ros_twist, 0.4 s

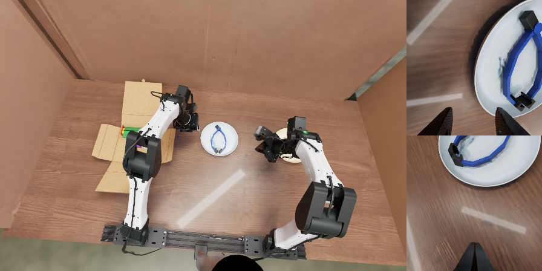R 362 -192 135, 21 53 -82, 88 -46 -8, 0. L 457 84 89, 4 -41 -91, 0 -91 41, 34. Camera 17 28 932, 44 2 -90, 8 -100 2

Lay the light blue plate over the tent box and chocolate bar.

right_twist: {linear: {x: 0.000, y: 0.000, z: 0.000}, angular: {x: 0.00, y: 0.00, z: 0.00}}
right_gripper: {position: 0.000}
left_twist: {linear: {x: 0.001, y: -0.007, z: -0.028}, angular: {x: 0.00, y: 0.00, z: 0.01}}
left_gripper: {position: 0.033}
